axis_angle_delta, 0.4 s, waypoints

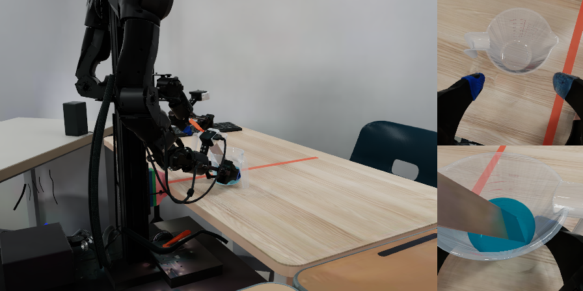R 243 -76 29, 91 21 -37, 22 -97 1, 82. L 252 109 94, 59 18 -79, 29 -96 0, 91. Camera -338 -1091 387, 46 85 -24, 88 -48 0

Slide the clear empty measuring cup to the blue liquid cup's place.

right position: 0.0 0.0 0.0; gripper: 7.6
left position: 4.9 1.7 -6.6; rotation: -0.37 -0.55 -0.75 0.6; gripper: 9.2
